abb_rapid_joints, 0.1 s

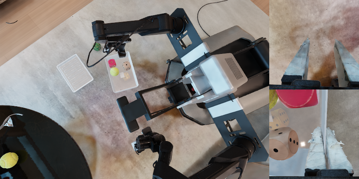R joints -24 124 -21 -77 26 -1, 224 -427 128, 26 7 -96, -15 -98 -11, 2. L joints -39 103 -41 -36 30 -17, 290 132 227, 26 -9 -96, 1 -100 10, 39. Camera 310 30 1159, -8 -18 -98, -91 41 0
T_ROB_R: MoveAbsJ [-23.9,123.7,-21.1,-77.2,26.1,-0.8], vmax, fine, tool0;
T_ROB_R: g_MoveTo 2.1;
T_ROB_L: MoveAbsJ [-38.7,102.6,-40.9,-35.9,30.2,-16.9], vmax, fine, tool0;
T_ROB_L: g_MoveTo 39.4;

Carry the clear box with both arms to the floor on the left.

T_ROB_R: MoveAbsJ [-17.2,121.7,-19.8,-77.4,21.0,0.9], vmax, fine, tool0;
T_ROB_R: g_MoveTo 0.0;
T_ROB_L: g_MoveTo 38.6;
